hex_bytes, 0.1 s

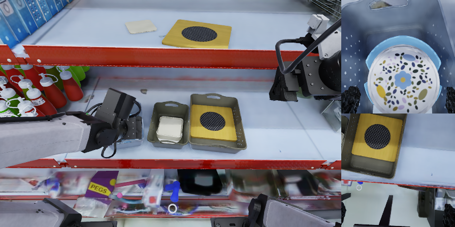R 262 239 282, -3 87 48, 100 1 5, 94. L -146 479 382, -5 74 67, 100 0 7, 85. Camera 548, 2 73 68, 100 -2 0

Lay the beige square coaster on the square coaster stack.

80080080080080080000082B81B6FF80A82D7F91AE
